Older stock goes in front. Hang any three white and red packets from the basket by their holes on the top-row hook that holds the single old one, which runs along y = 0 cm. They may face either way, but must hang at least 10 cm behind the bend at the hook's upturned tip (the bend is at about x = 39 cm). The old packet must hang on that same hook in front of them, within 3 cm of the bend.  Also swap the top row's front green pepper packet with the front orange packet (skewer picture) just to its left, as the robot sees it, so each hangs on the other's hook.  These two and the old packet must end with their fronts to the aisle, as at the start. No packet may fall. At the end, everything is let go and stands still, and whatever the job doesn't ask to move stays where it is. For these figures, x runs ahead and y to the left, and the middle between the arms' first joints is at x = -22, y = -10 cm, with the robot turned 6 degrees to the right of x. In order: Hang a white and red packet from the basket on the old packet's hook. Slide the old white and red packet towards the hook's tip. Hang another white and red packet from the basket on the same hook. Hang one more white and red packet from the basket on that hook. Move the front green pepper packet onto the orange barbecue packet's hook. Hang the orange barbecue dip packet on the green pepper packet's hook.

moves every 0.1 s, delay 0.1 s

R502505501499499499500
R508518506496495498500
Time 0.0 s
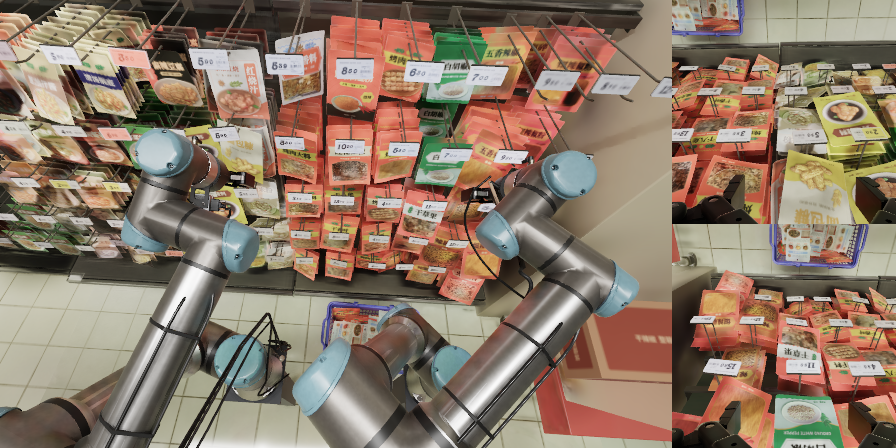C558 R595667372504588548400502505088 L436665381503586551400499508088

R516539512491490495500
R523565519484482493500
R528593524478475490500
R527620527472467487500
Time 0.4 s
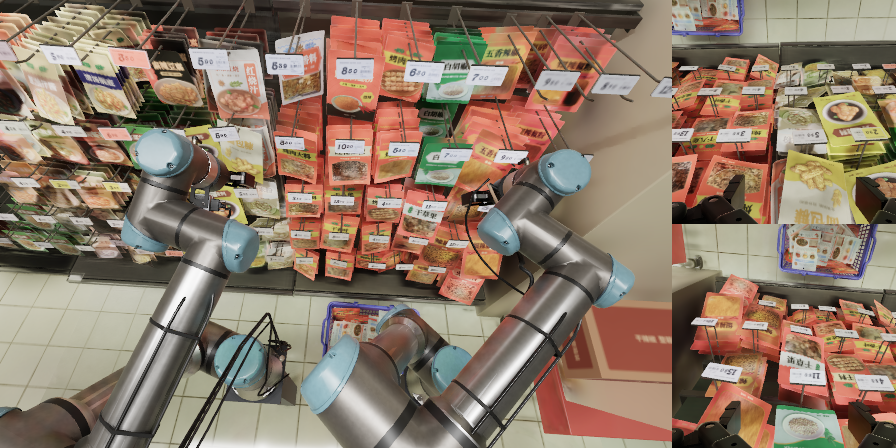C558 R599678375503591540400506494088 L436665381503586551400499508088

R520600521477472489500
R515618519473466487500
R508633513470460486500
R504609509475467489500
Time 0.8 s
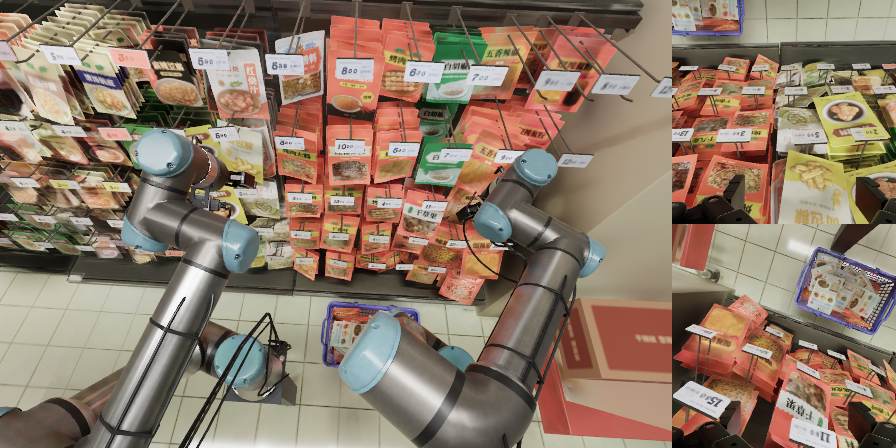C558 R604705380505598520407512466088 L436665381503586551400499508088

R497626502471461488500
R490636492467455487500
R490610491473463489500
R485619480469457488500
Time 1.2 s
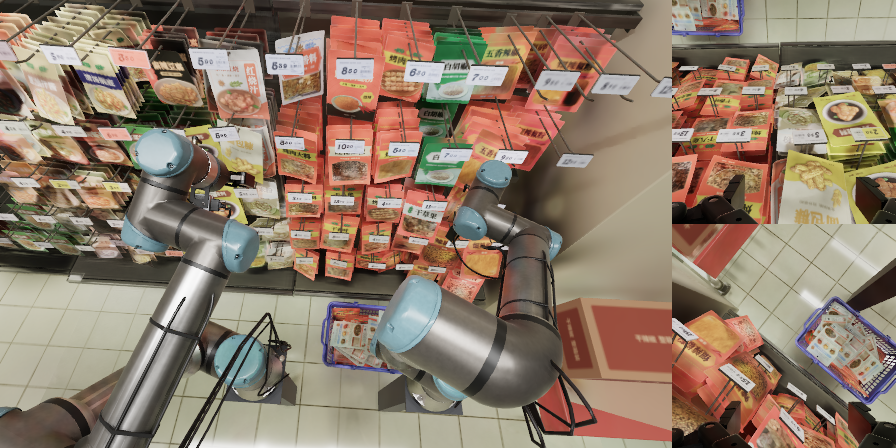C558 R604732381511599501422509439088 L436665381503586551400499508088

R481620469467453487500
R484595472473462490500
R481596463471459490500
R481590456470458490500
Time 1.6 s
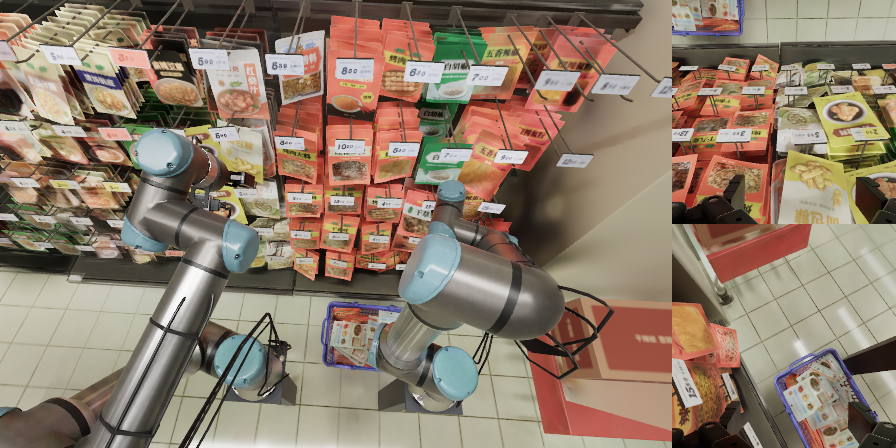C558 R600762375525595481452495412088 L436665381503586551400499508088

R482586450468457489500
R484576449469458490500
R487561453473464491500
R491543464480473493500
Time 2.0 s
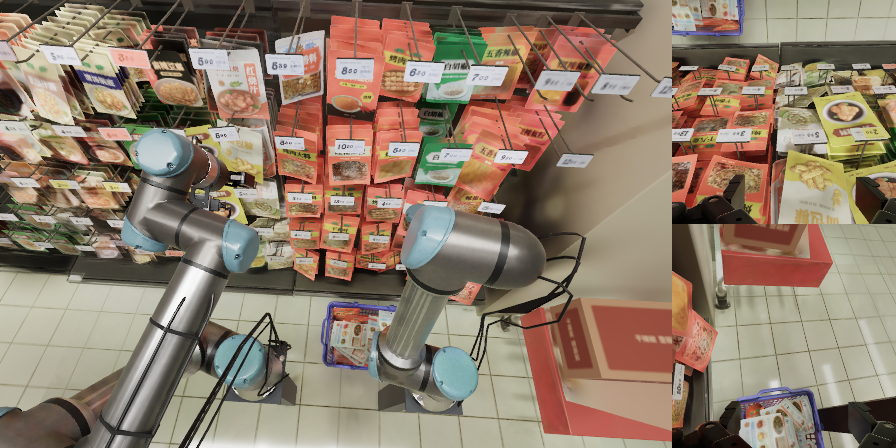C558 R596782364542585469483474405088 L436665381503586551400499508088

R494527476487482496500
R497515486492490497500
R498508492496494499500
R499504496498497499500
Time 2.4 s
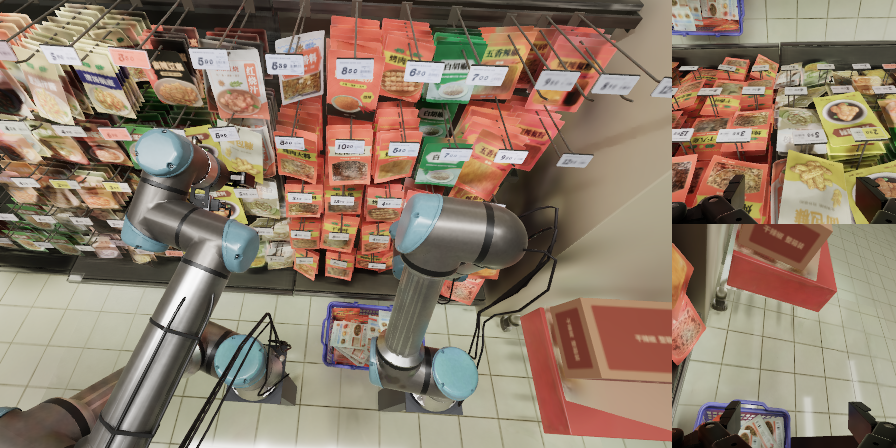C558 R594788358550580467496464407088 L436665381503586551400499508088

R500502498
hold
hold
hold
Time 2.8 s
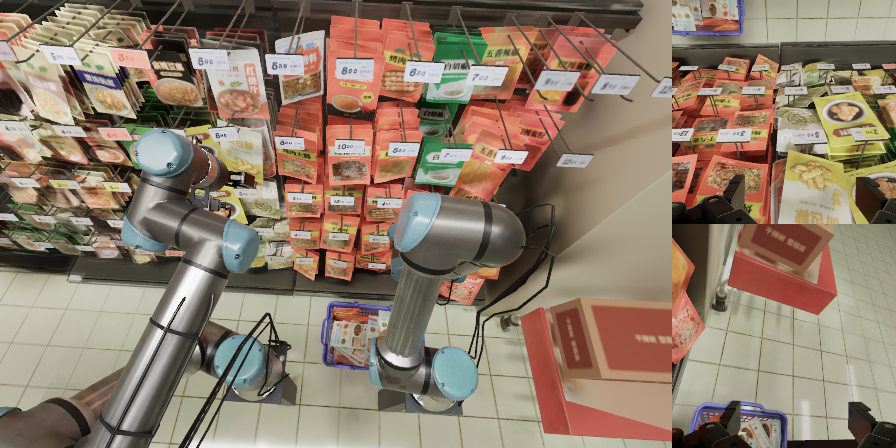C558 R594789358551580467497463407088 L436665381503586551400499508088

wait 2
R497503503499499501500
R490512509498495503500
R478527519495489505500
R464546529492481508500
R448567537489474511500
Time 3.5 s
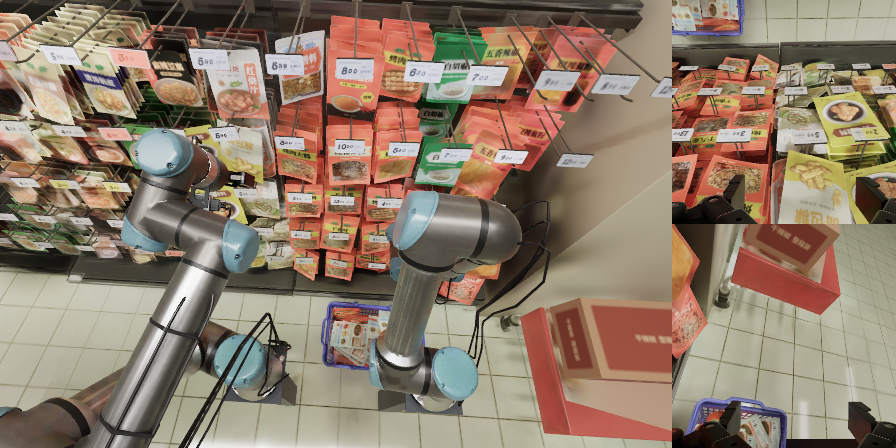C558 R592792359550580467502461408088 L436665381503586551400499508088

R431588539486467514500
R416608535483461516500
R431588524486469512500
R424600514485466513500
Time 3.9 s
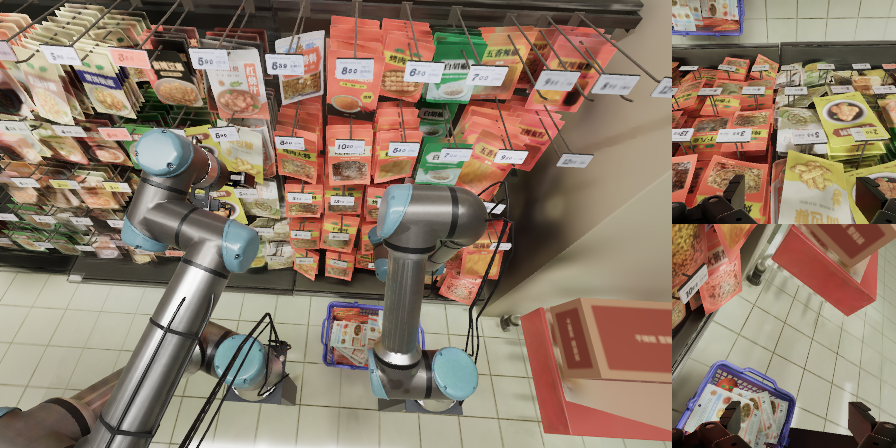C558 R575814369549582472533452418088 L436665381503586551400499508088

R418612501484463513500
R434591498487470511500
R428605486485467511500
R427613472484465511500
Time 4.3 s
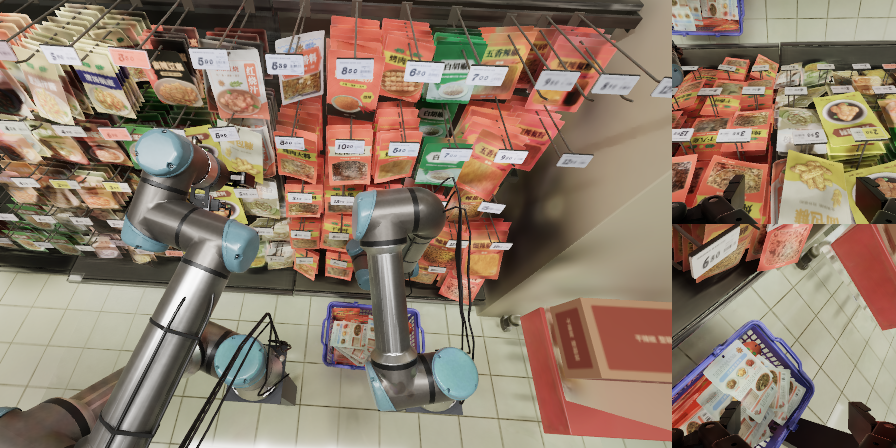C558 R557838370548584475558448437088 L436665381503586551400499508088

R442591475487472509500
R442598463486470509500
R446598455486471509500
R450597449486471509500
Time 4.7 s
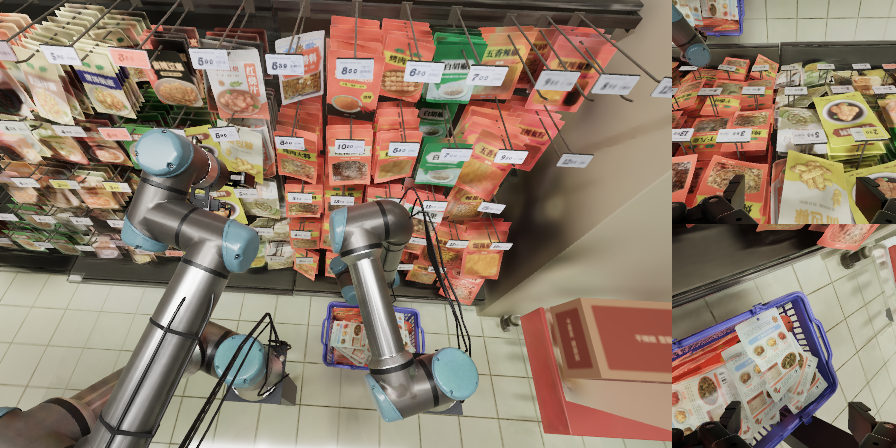C558 R544859365548585477574447458088 L436665381503586551400499508088

R458588449487474508500
R470568458490479506500
R481545471493486504500
R489527483496492502500
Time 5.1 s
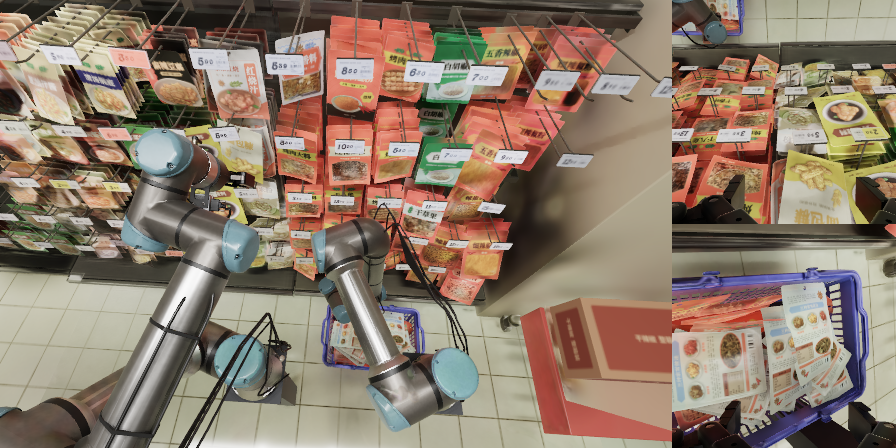C558 R533881352547586479584449483088 L436665381503586551400499508088

R494514491498496501500
R497507496
R498503498
hold
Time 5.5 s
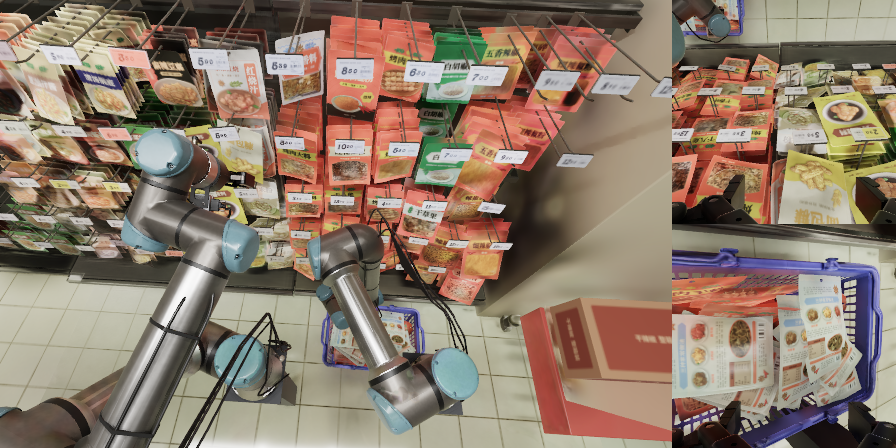C558 R531885350547586479585450487088 L436665381503586551400499508088

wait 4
L501496502501499499500
L504484507502495496500
L508466515505490491500
L512445525508484484500
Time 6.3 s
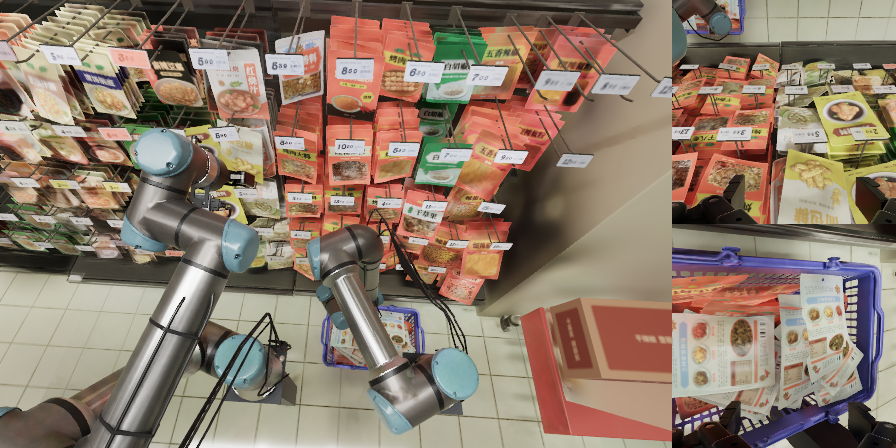C558 R531885350547586479585450487088 L436663382503586552400501505088

L517423534511479478500
L520405540513474472500
L522389545515471467500
L523379546516469462500
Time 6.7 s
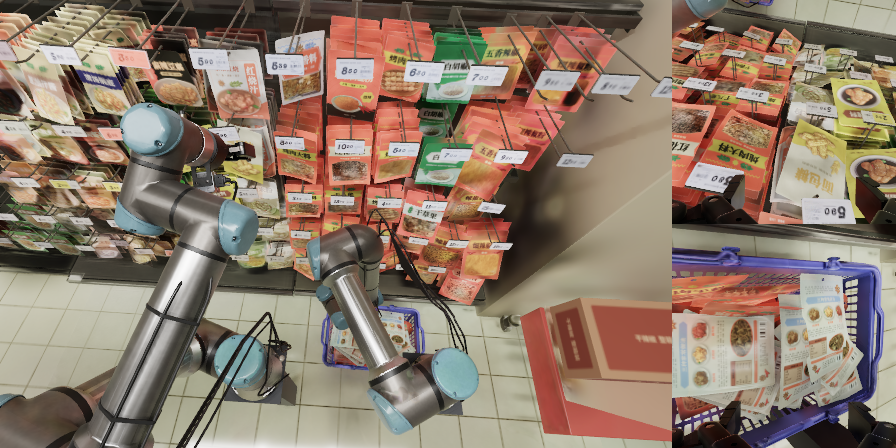C558 R531885350547586479585450487088 L440644390509579561403520488088

L517405536512476470500
L517402534512477468500
L516400532512478466500
L516395532512478463500
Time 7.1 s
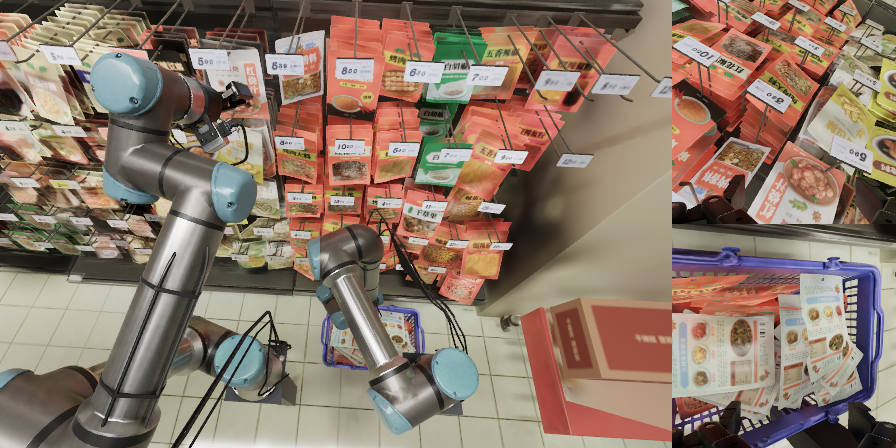C558 R531885350547586479585450487088 L445619399515568571417548472088

L515394530511478462500
L513403526510481465500
L511418521508485470500
L508439515506489477500
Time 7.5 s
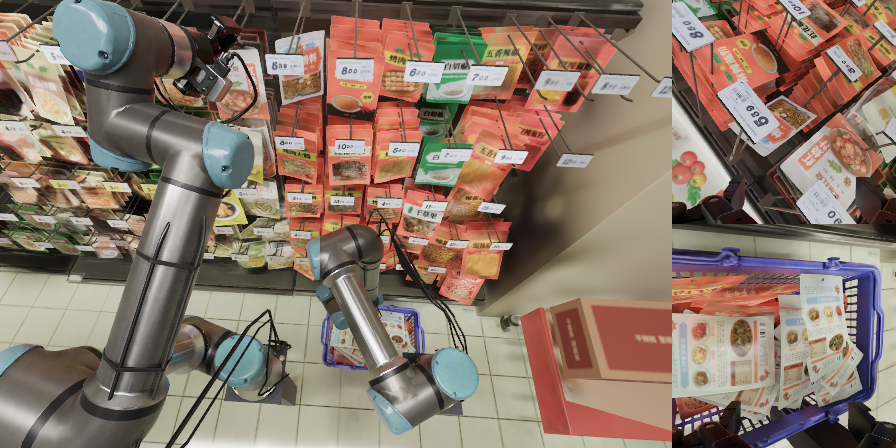C558 R531885350547586479585450487088 L448594406521556580441573465088

L505460510504493485500
L503477506502496491500
L501488503501498495500
L501494501
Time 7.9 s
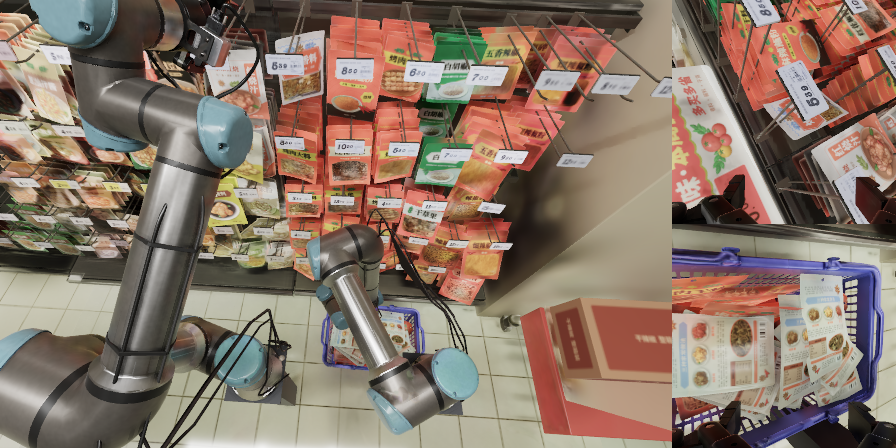C558 R531885350547586479585450487088 L450585409522551583452580464088

L500497501
hold
hold
hold
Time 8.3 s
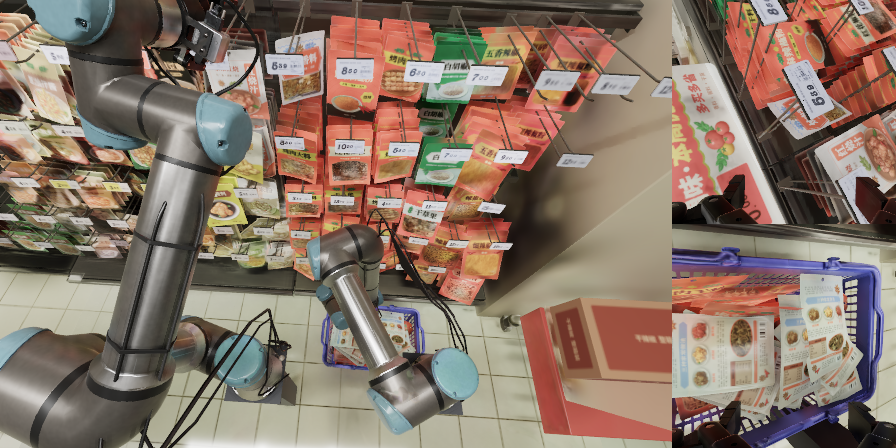C558 R531885350547586479585450487088 L450584409523550583454581464088

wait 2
L501500503
L505499511497498498500
L511499524493497494500
L517500540488494490500
L523503556483492486500
L527508571479489482500
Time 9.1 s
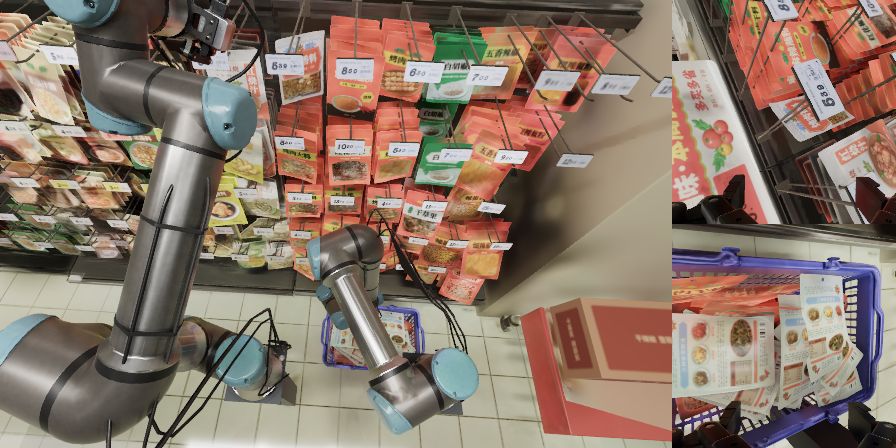C558 R531885350547586479585450487088 L452584414523553581458581459088

L529516582475487480500
L530525589472484478500
L529535592471482477500
L527544591470481477500
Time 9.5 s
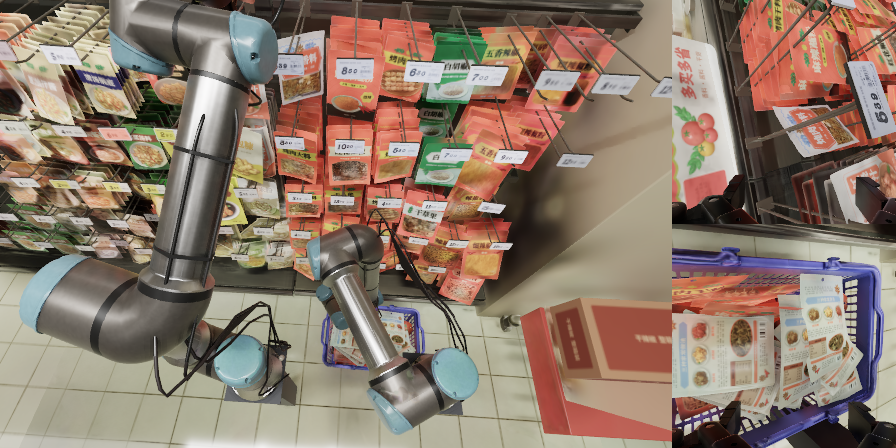C558 R531885350547586479585450487088 L460587436525566571479575437088

L524552585471480478500
L520556577472481480500
L515555566475482483500
L511550553479485486500
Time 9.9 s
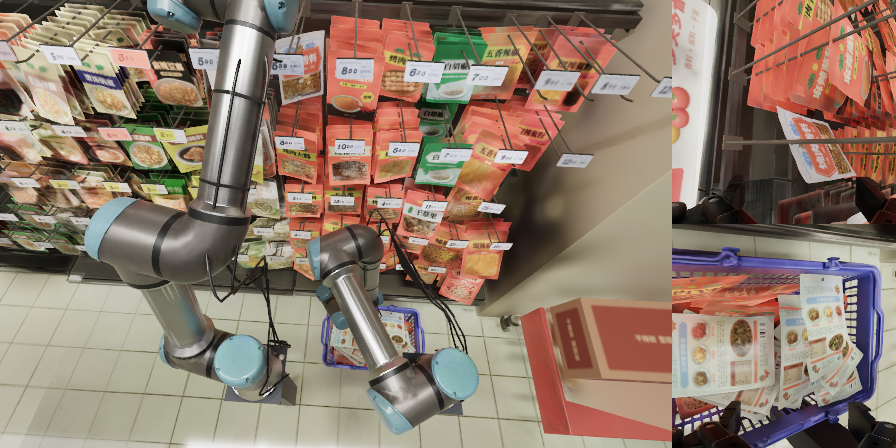C558 R531885350547586479585450487088 L466599456528577557503559419088

L508539538485488490500
L505527524490492494500
L503516513494495497500
L501509507497498498500
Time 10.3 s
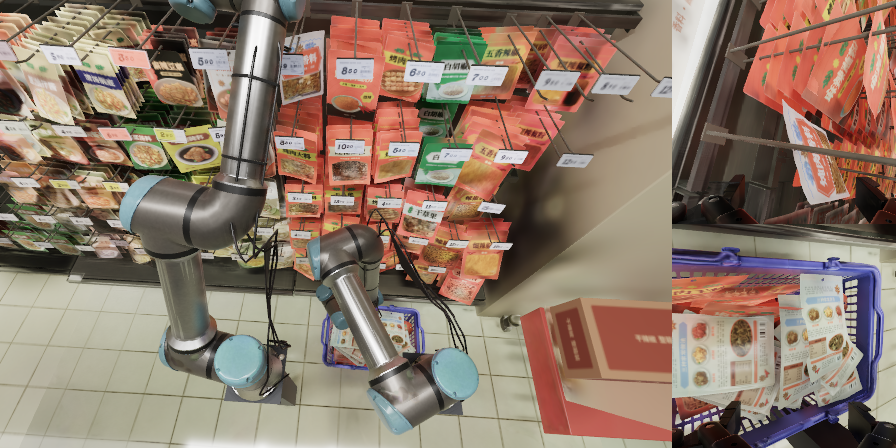C558 R531885350547586479585450487088 L467608465529581551515548414088

L501505503
L500503501
hold
hold
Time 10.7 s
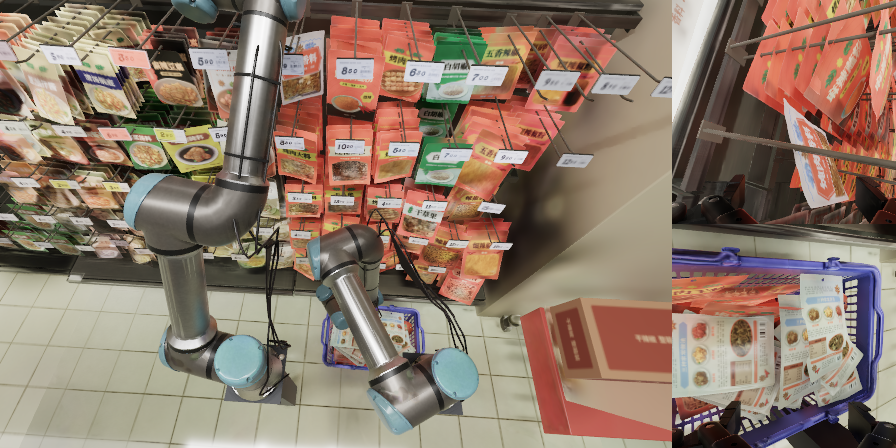C558 R531885350547586479585450487088 L468609465529582550516547413088

hold
hold
hold
L500498499
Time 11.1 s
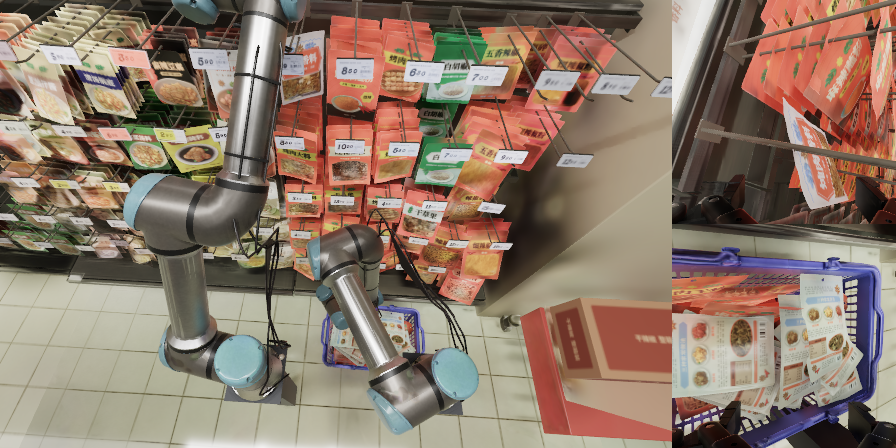C558 R531885350547586479585450487088 L468609466529582549516547413088

L500497499
L500497499
L500498499
hold
hold
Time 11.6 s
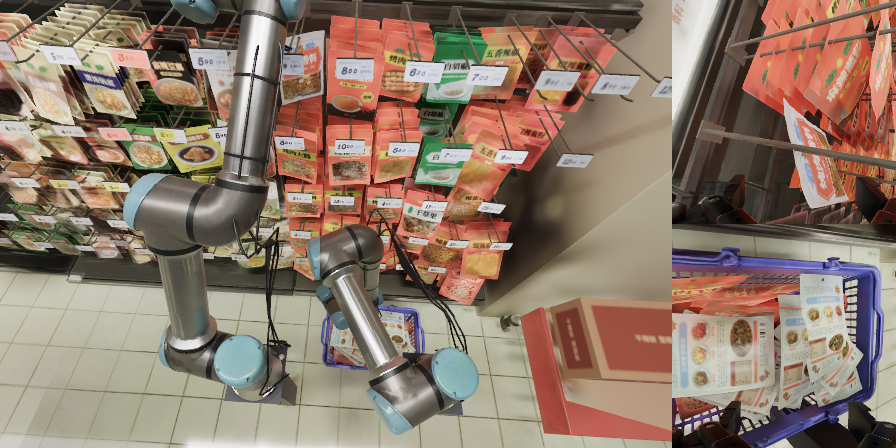C558 R531885350547586479585450487088 L467609465529582550516547413088

hold
R502506499500500497460 L501503501500500500460
R504511498500499494460 L501504501500500500460
R506516497500499491460 L501505501500500500460
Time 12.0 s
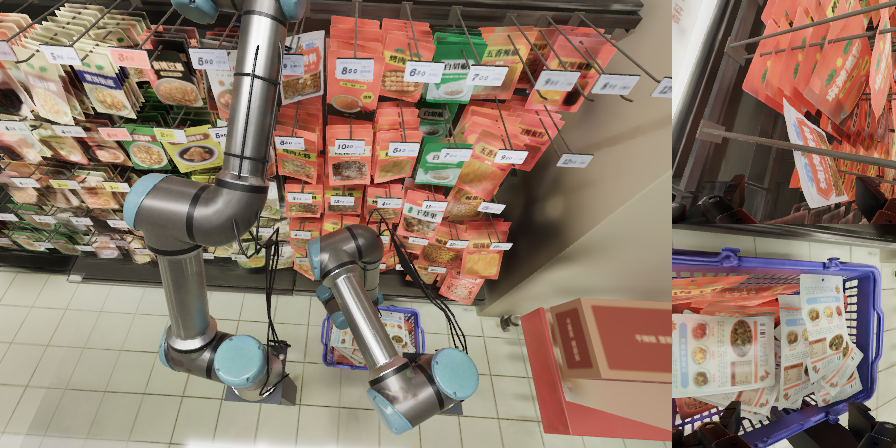C558 R531885350548585479585449487088 L467609465529582550516547413088

R507520495500499489490 L501506501
R508521495500499488460 L501506501500500500460
R508522495500499487460 L501507501500500500460
R508522495500499487472 L501507501500500500474
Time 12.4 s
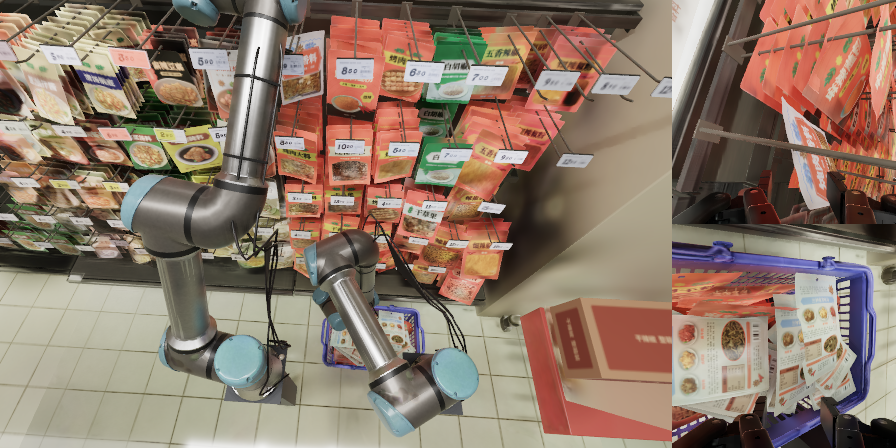C558 R533890349556581479580441487047 L468610466529582550516547413048

R508522495500499487473 L501507501500499500475
R508522495499499487476 L501507502500499500481
R508522495499499487487 L501506502500499500495
R508522494499499487500 L501506502
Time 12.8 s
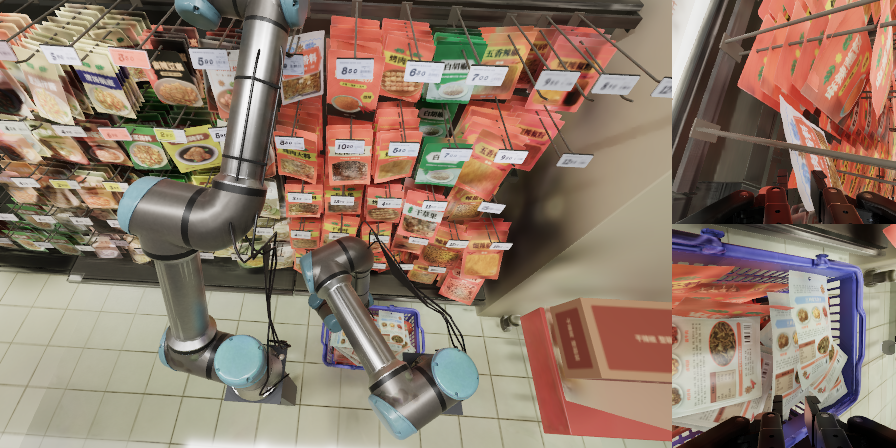C558 R535896348564574480573433488020 L468612466529582550516547413022

R508523494500499487500 L501506501
R508523494500498487500 L501507501
R508523494500498487500 L501507501
R508522495500498487500 L501507501
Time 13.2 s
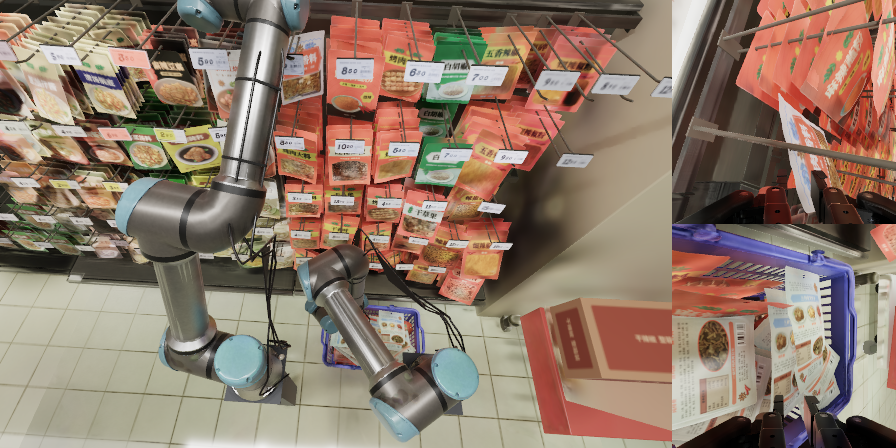C558 R537901347572566480566425489020 L468614466529582550516547413023

R509522495500499488500 L501507501
R510521495500499488500 L501506501
R510521495500499489500 L501506502
R511521495500499489500 L501506502
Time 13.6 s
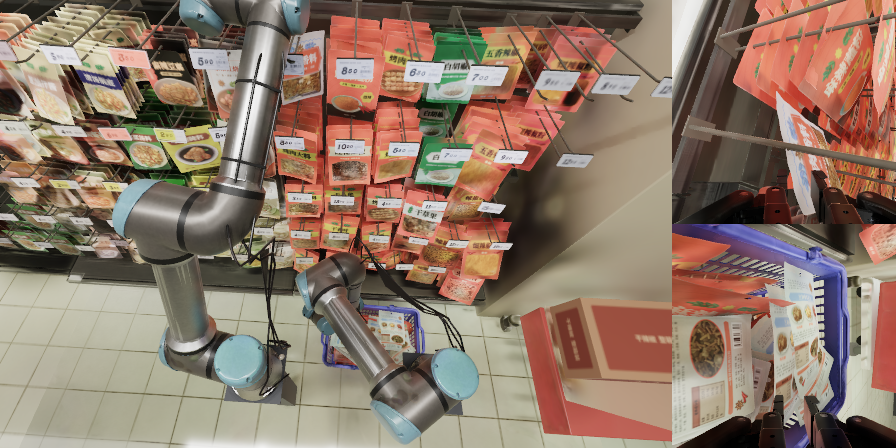C558 R539906345579559481558419490020 L468615466529582550516547413023

R511521495500499489500 L501506502
R509518495500499491500 L501505501
R511516495500499493500 L500507503
R514515495500499496500 L500510504
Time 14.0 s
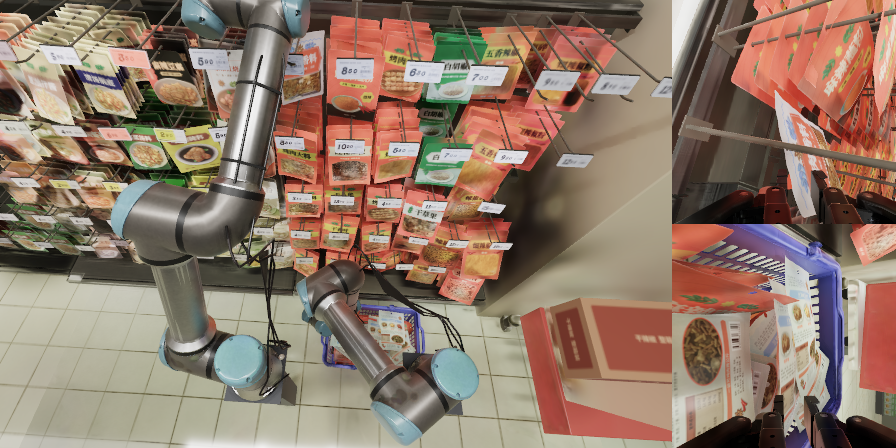C558 R541911344583552481551415490020 L468617467529582550516547413023

R516515495 L499512505499500500500
R518515495 L499514506
R516513496 L499512506
R517513496 L499515506
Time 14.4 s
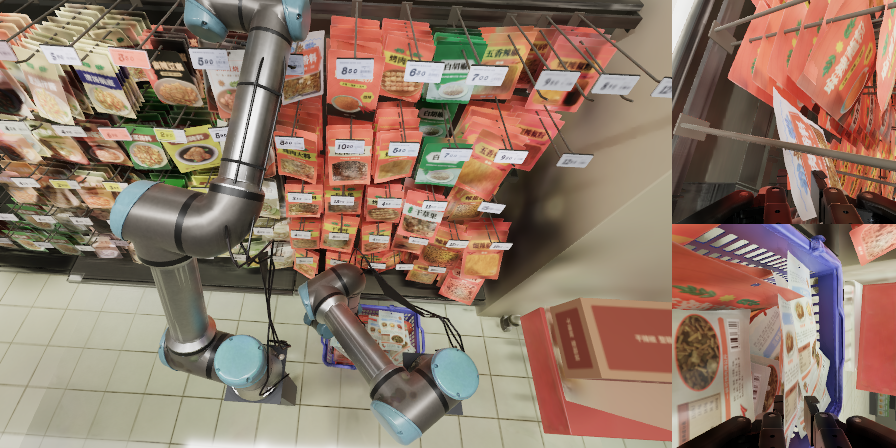C558 R545915343584551482550414490020 L468619468529582549516547413023

R518512496 L499518507499500499500
R516510497 L499517506
R512506498500500499480 L499518504
R508502499500500499480 L499519502
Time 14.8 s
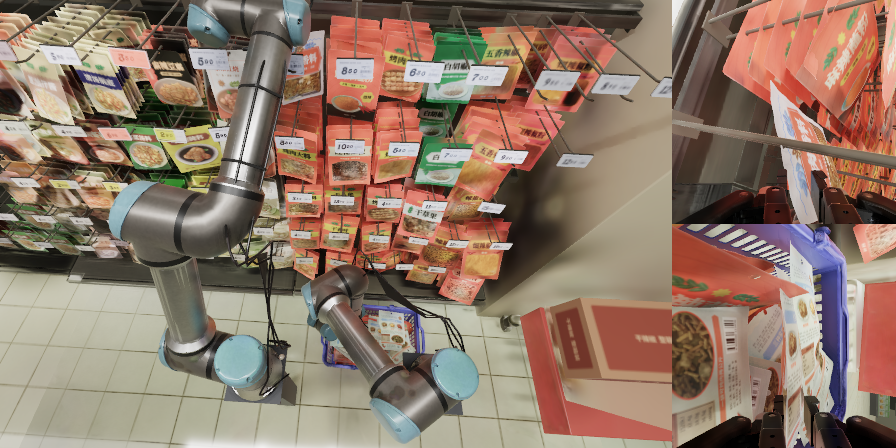C558 R549917342584551482550414490020 L468624469529582549516546413023

R504499499500500499480 L499514502500500500488
R502497499 L499509502500500500488
R499492498500500498486 L499504503500500500488
R497486496499501497500 L499501503
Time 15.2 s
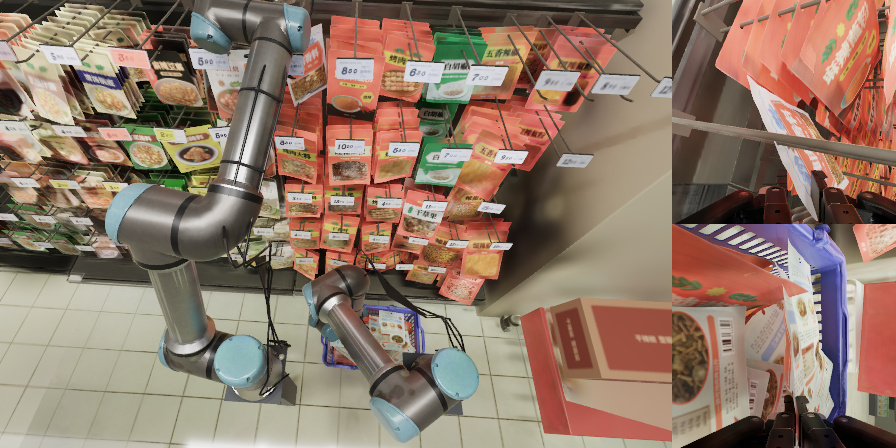C558 R550917342585550482549413490003 L468627470529582549516546413015

R494482496499500495500 L499500502499500500495
R493482496499500495500 L500501502
R492481495499500495500 L499501499499503500500
R492480495499500495498 L499501495498507500500
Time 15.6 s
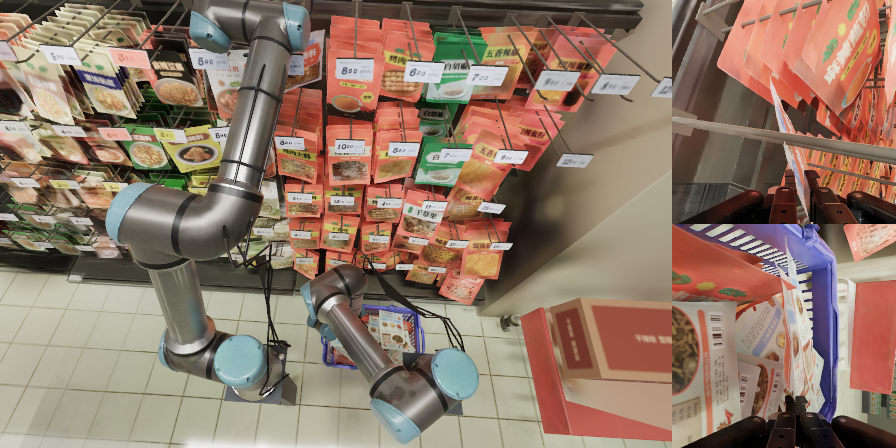C558 R548913341586547481546411491002 L468626470529583548516546412011

R491478495500500495498 L498500492498510500500
R492480496500500495498 L498501491497510500500
R492479497500500496498 L498501491497510500500
R493479498 L498501492497509500500
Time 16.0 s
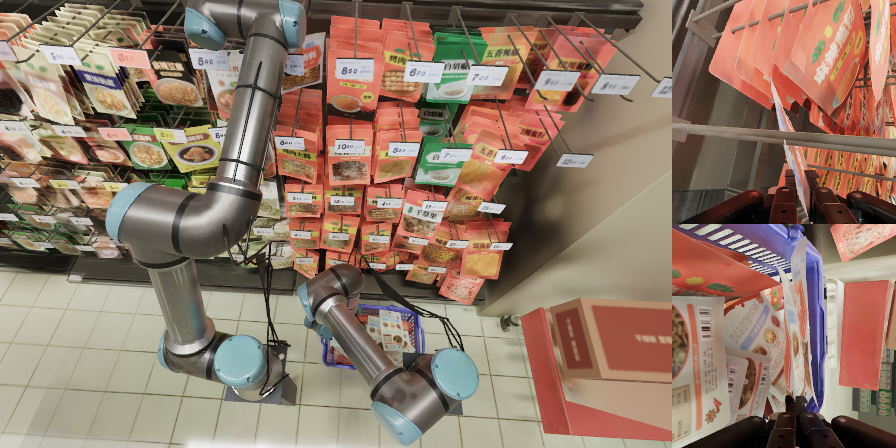C558 R546909340588543481542410491002 L467626468533583545509544411011

R493477499 L499501492497509500500
R493476499 L499501492498509500500
R493476499500500499498 L499501492498509500500
R494479500 L499501493498507500500
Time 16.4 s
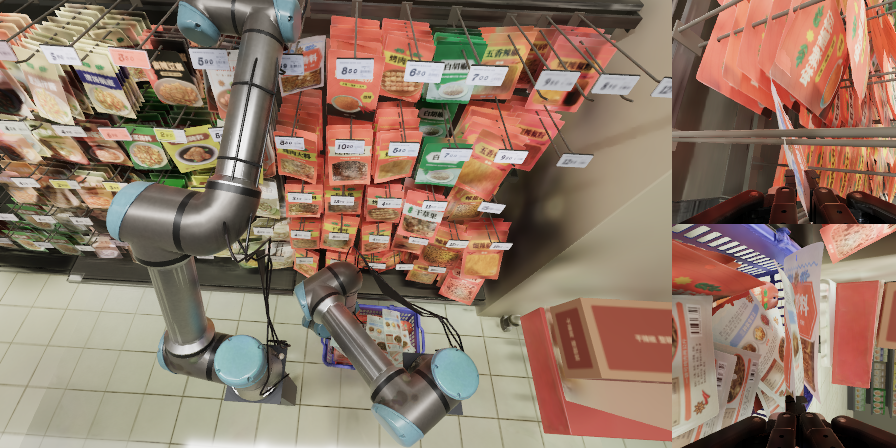C558 R545903339589542481541409491002 L467625465536584540502542410011

R494479500 L499501493498507499500
R494478501 L499501493498507499500
R493477501 L499501493498507499500
R493476501 L499501493497507500500
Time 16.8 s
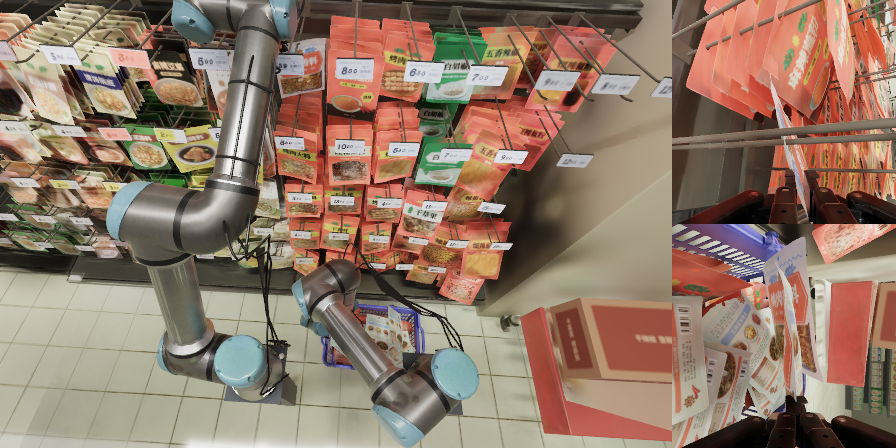C558 R544898339589541481540409491002 L467625463538585537497541409011

R493476501 L499501492497507500500
R494477501 L499501493497507500500
R494477501 L499501491497506500500
R494476501 L499501490497504500500
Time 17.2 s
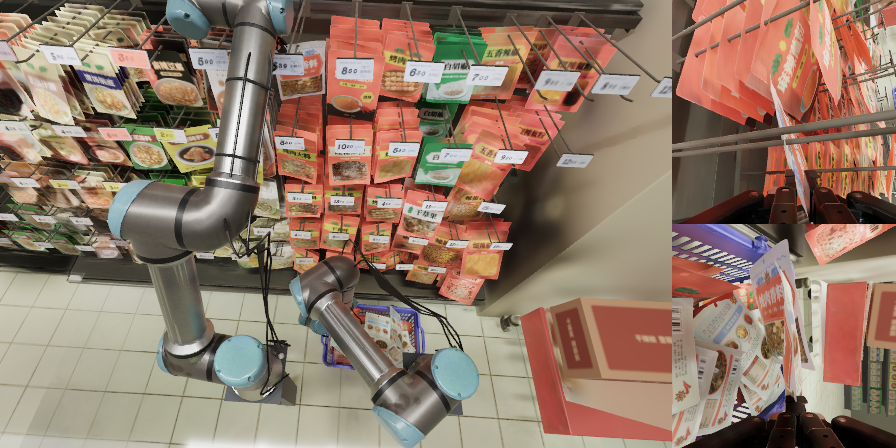C558 R542893339589541481540409491002 L467625461540585533492539408011

R493476501 L499501488497503500500
R493475501 L499501487497502500500
R493475501 L499500486496502500500
R494477501 L499499485496502500500
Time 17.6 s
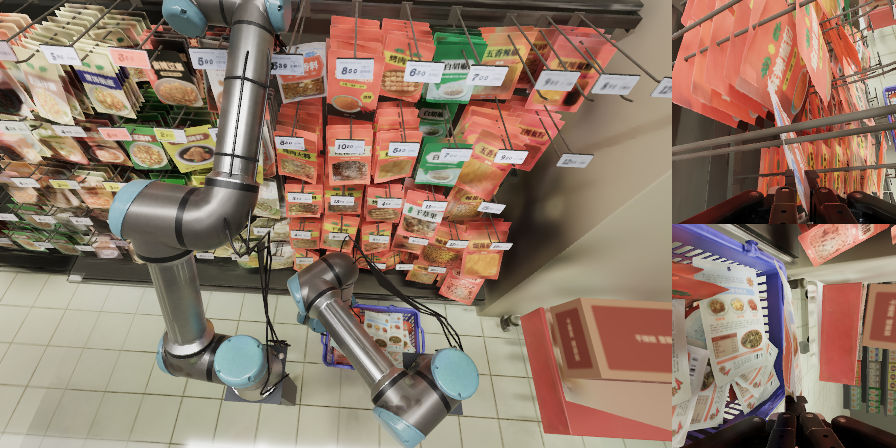C558 R541887339589541481540409491002 L466625458541586530489537408011

R495482501 L499499483496502500500
R497488501 L499498482496501500500
R498493501 L499498481496501500500
R499496501 L499498481496500501500
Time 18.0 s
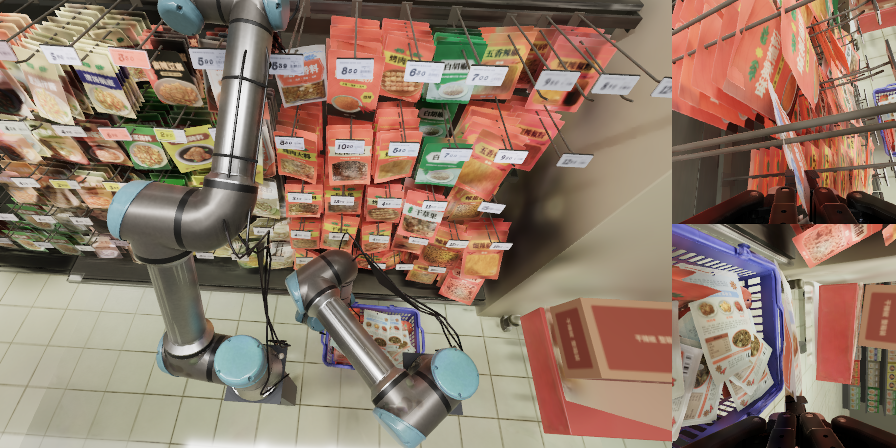C558 R540883340589541481540409491002 L466624454541587526488534407011

R499498500 L499498483496500501500
L499499484496500501500
L499499486496500500500
L500498487496499500500
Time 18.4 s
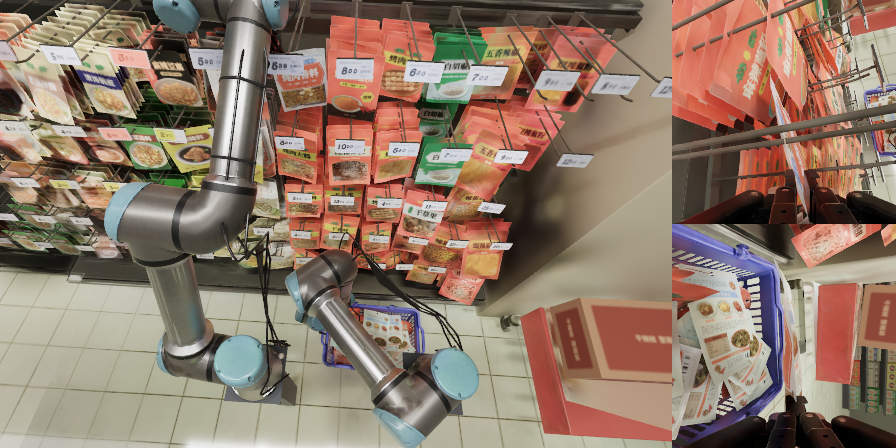C558 R539883340589541481540409491002 L466624450541588523488531406011

L500498488496499500500
L500498489497499500500
L500498489
L500499491498499500500
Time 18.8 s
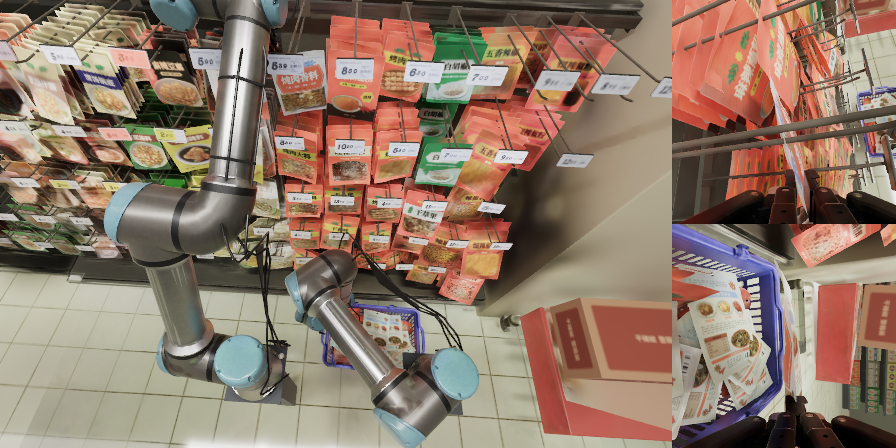C558 R539883340589541481540409491002 L466624447540589521488528405011

L500499492
L500500493498499500500
L500500493
L500500494498499500500
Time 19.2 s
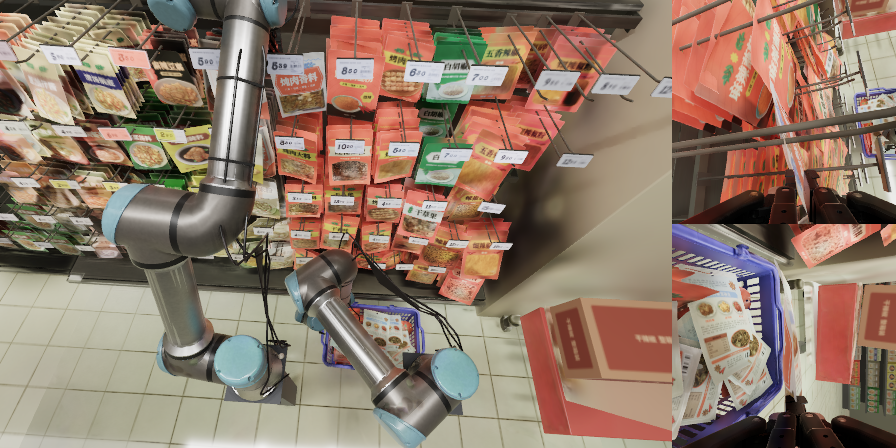C558 R539883340589541481540409491002 L466623446540589520489527404011

L500500494
L500500495
L500500495498500500500
L500500495
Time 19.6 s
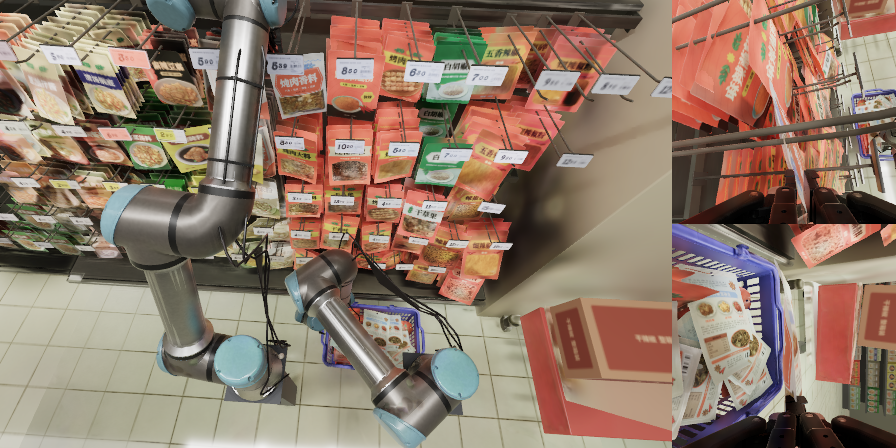C558 R539883340589541481540409491002 L465623444540590519489526404011

L500500496498499500500
L500500496
L501500497
L501500497498499500500
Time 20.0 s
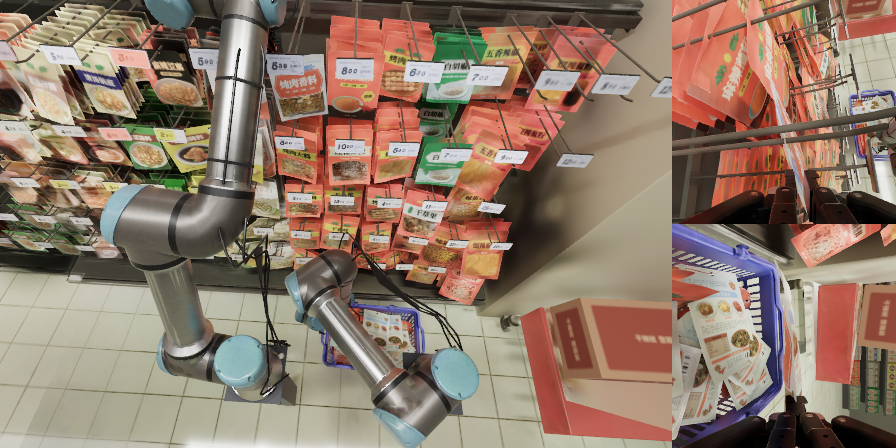C558 R539883340589541481540409491002 L465623443540590518490524404011

L500500496
L500500495
L500500496
L500500497499500500511
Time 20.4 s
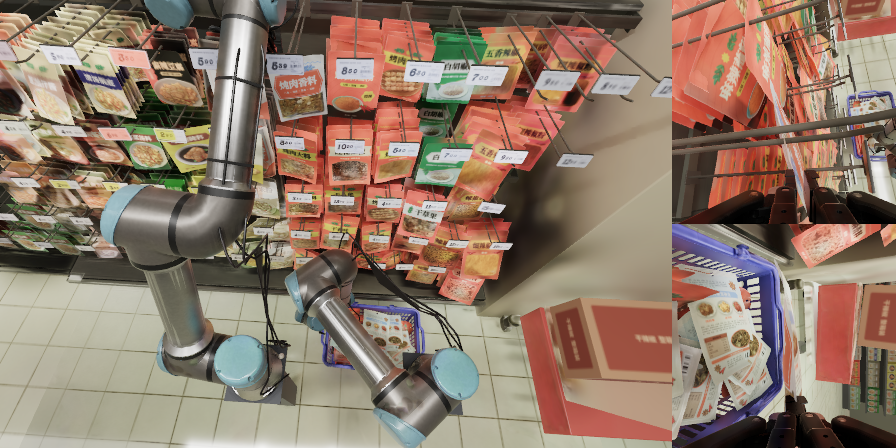C558 R539883340589541481540409491002 L465623442540590518490523403011

L500500498499500500511
L501500499499500500511
L501500500500500500511
hold
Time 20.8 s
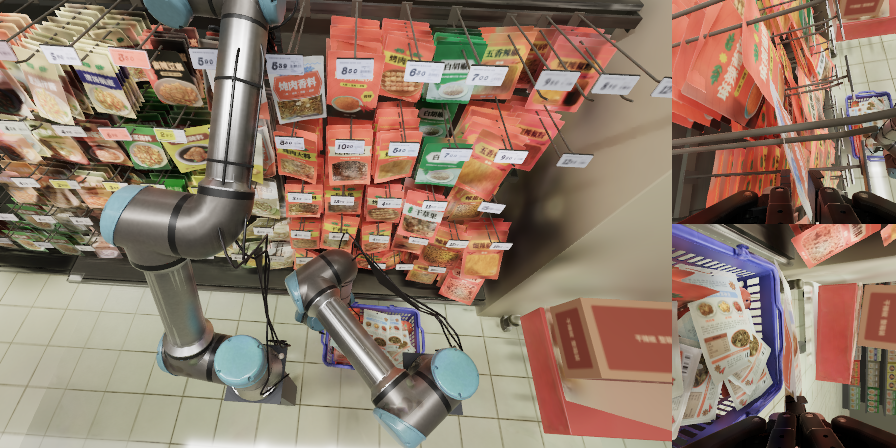C558 R539883340589541481540409491002 L465623441540590517490523403022

L501502501
L500502501
hold
hold
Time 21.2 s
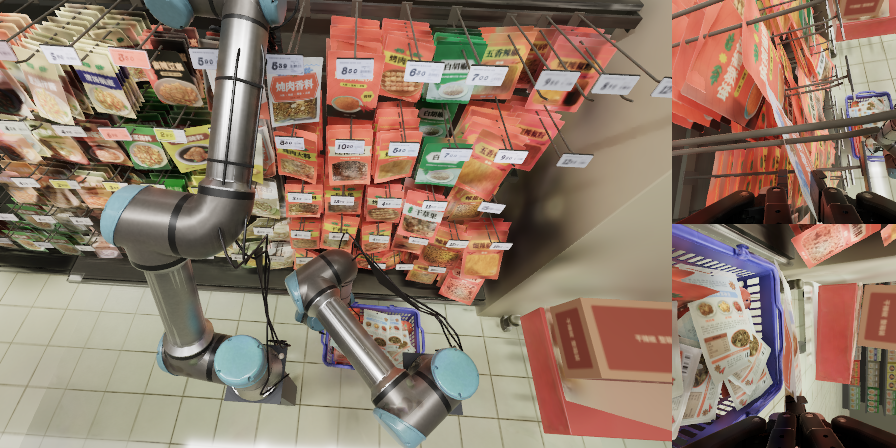C558 R539883340589541481540409491002 L466623442540590517490523403022

hold
hold
L500498499
hold
